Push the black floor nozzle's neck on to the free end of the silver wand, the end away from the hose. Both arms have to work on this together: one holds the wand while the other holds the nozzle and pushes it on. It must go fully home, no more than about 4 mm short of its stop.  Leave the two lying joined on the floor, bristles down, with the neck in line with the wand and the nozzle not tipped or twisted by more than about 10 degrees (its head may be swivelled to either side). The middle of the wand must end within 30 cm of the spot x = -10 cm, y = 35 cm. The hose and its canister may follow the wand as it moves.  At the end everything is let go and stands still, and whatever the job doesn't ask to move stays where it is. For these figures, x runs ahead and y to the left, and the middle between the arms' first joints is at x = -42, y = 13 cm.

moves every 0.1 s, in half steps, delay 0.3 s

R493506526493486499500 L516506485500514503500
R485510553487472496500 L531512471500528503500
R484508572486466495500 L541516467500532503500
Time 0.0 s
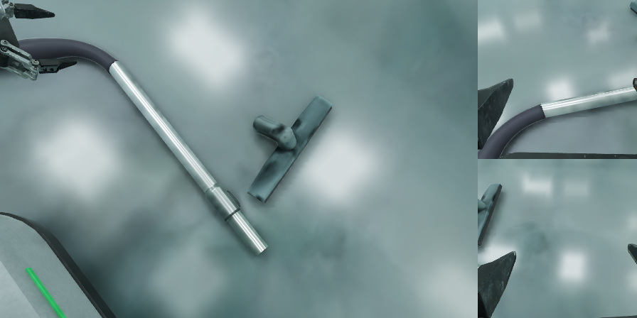C574 R542636218543556570584502446101e455546110 L427635342569560540547506412102e317552254

R482510575487468496500 L539520465499530504500
R486504557491478498500 L530514473500522503500
R486506557491480498500 L530514476500520503500
R482512565490476496500 L535520467500522503500
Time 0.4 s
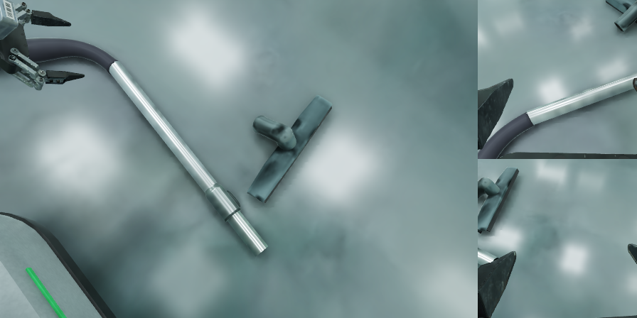C574 R539638228532562572593496463101e466548111 L433637336574562527530506405102e316552261

R485508567491476498500 L536516468500522503500
R484514563490478499500 L535518467499522501500
R485516567490476496500 L538520467499522501500
R484514572490476496500 L541522467500522503500
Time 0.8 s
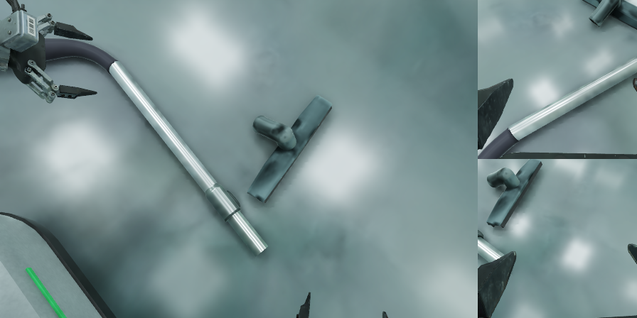C574 R537640240522567571597492478101e478553115 L439640330576563516514507401102e317554270

R486516570490476496500 L539522465500522503500
R484516572491478498500 L539522465500522503500
R484518572490478499500 L539524465500522503500
R490512547493486499500 L527516479499514501500
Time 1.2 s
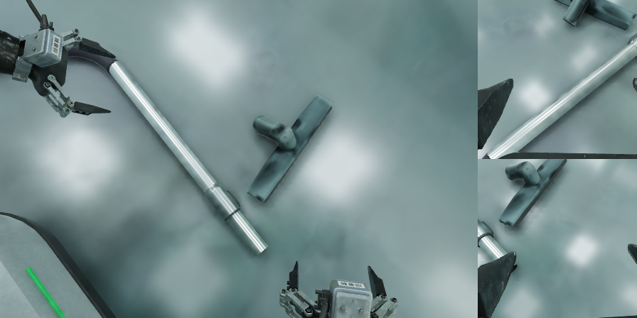C574 R533643253511572569599489495101e490560123 L447644323576565503499507400102e320557278

R493510547494486497500 L526516480499514501500
R485520556491480498500 L531524471500520503500
R483518573491478498500 L541526467500522503500
R491514549493486499500 L527516479501514501500
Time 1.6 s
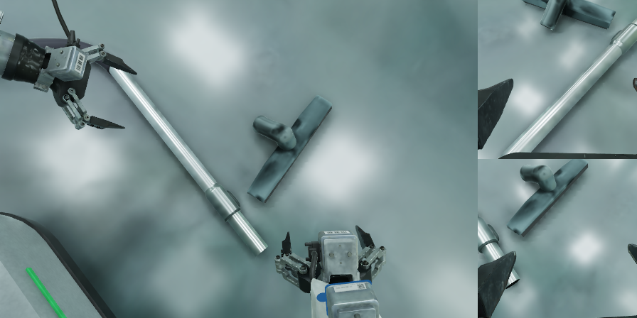C574 R531646265503576565599488509101e499566134 L453648317575566493485507401102e324561284

R490514547493486499500e538510553 L526518480500514500500
R488522556490482496500e545512570 L531526471499518501500
R486522570490478496500 L538530470500522503500
R490516544493486499500 L526518480500514503500
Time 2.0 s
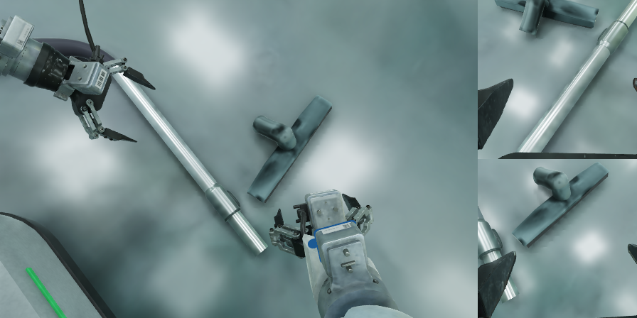C574 R528649276496579561597487522101e506571146 L459652311573567484473507404102e329565290

R494518543493486499500 L524518482499514501500
R489528552489480498500 L530528473500520503500
R486524570490476496500 L537532471500522503500
R490528566490476496500 L537532471500522503500
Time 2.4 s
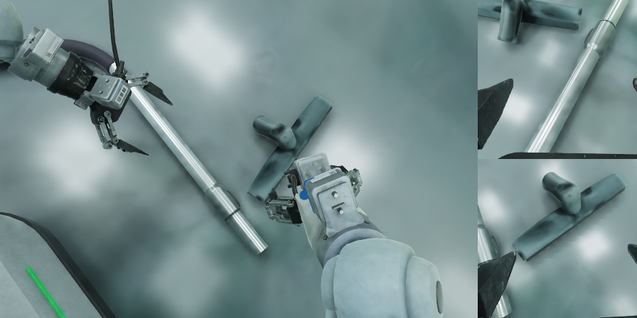C574 R525653287490583555593488535101e513574160 L465656306569568475461506408102e336570294

R489532563487476496500 L535536473500524503500
R492530554487478496500 L531532474499522501500
R492528551489478498500 L526532480500522503500
R497532543489480498500 L522532482500522503500
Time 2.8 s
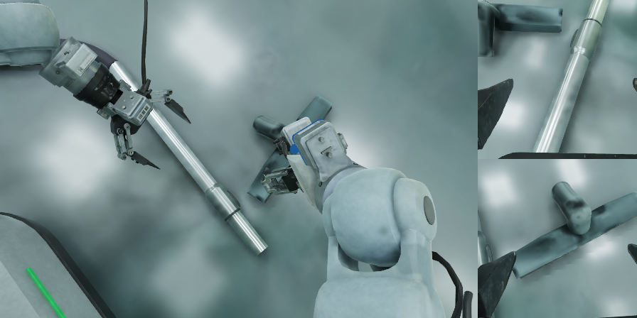C574 R522658300484587546585489551101e518575177 L471662299563569465447505416102e346576298

R496528537490482496500 L522526485500518503500
R500520524493486496500 L515522492500512503500
R500518518493488499500 L512518492500512503500
R501516517493488499500e493496547 L508516494500512503500
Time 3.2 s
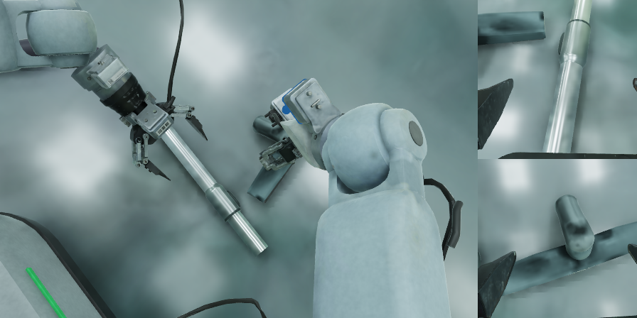C574 R519663310478590537576492564101e521573195 L476668294556570455434504425102e356580302

R501514517494490497500 L508512494500510500500
R498512514496492499500 L507512495500508500500
R499510510496494499500 L505512494499508501500
R499510510496494499500 L507510495499508501500
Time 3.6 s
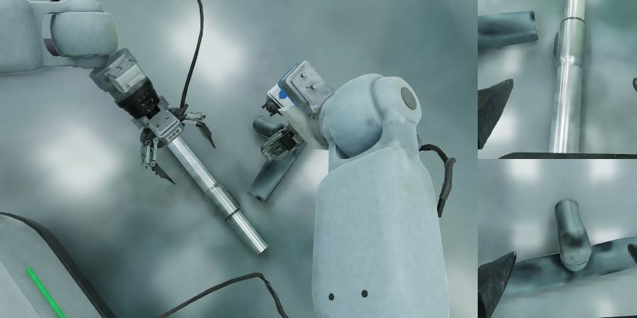C574 R519666314477592531570494571101e521572205 L478671293551571451428504431102e363582304

R499510510496492499500 L505510497501506501500
R499508510496492499500 L505508497501506501500
R503504505 L504504496
hold
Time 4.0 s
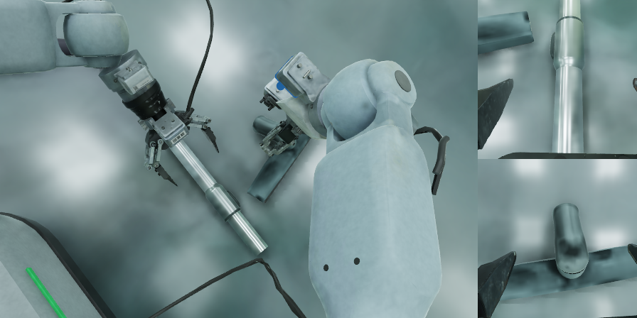C574 R518668317476593527566495575101e520571211 L479674292547571448424503435102e367583305

hold
hold
hold
hold
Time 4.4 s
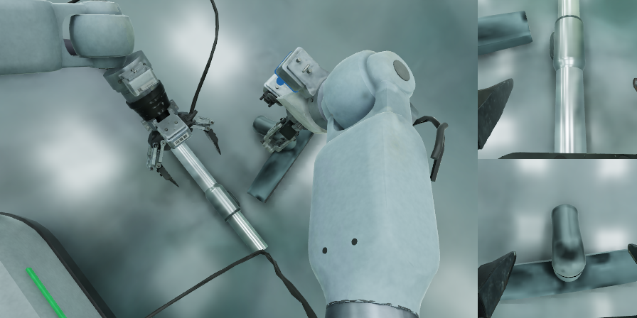C574 R518669318475594525564496577101e519570214 L479674291546571447423503437102e369583305

R500516500500500500466 L508512491500500500468
R500534500499500501466 L516522482500502500468
R501544499499500501475 L512534484500502500476
R501542496499502501493 L504538496500500500494
R501536496 L497538500
